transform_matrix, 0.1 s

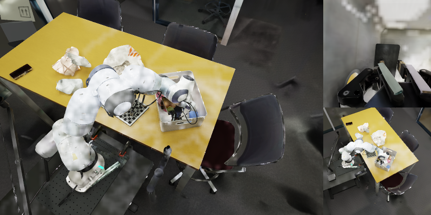R 475 -277 41, -36 -1 -93, 67 69 -26, 30. Camera -62 -489 1123, 47 26 -84, 52 -86 2
matrix: -0.648 0.672 -0.360 0.475 0.721 0.693 -0.005 -0.277 0.246 -0.263 -0.933 0.041; gripper: 0.030

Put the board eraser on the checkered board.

matrix: -0.650 0.667 -0.364 0.487 0.717 0.697 -0.004 -0.276 0.251 -0.264 -0.931 0.033
